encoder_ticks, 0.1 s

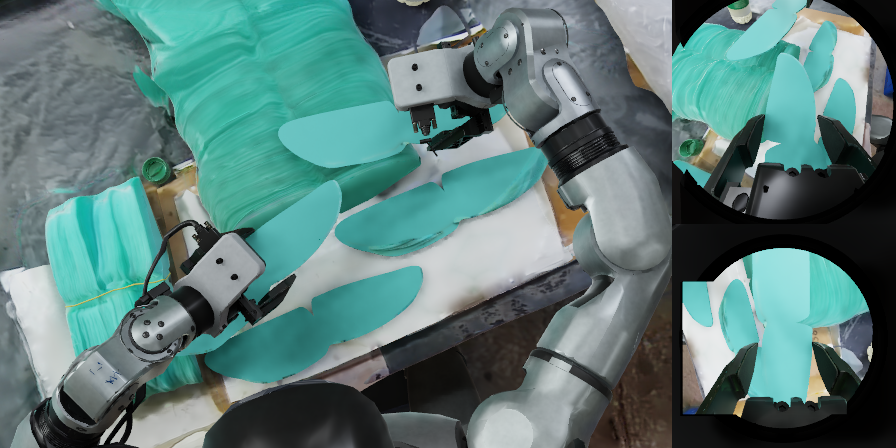R joints -81 -63 60 30 25 15 83, 327 -181 89, -1 44 -90, 99 -13 -8, 63. L joints -40 55 -16 -44 -69 71 -5, 228 30 83, 32 -69 -65, -90 -43 1, 62. Camera 147 -45 854, 12 -1 -99, -28 -96 -3
1132,1329,2730,2391,2337,2219,2995,63,1595,2670,1864,1548,1262,2854,1990,62

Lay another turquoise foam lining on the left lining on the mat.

1133,1314,2732,2412,2352,2167,3008,52,1548,2631,1807,1563,1286,2854,1969,52
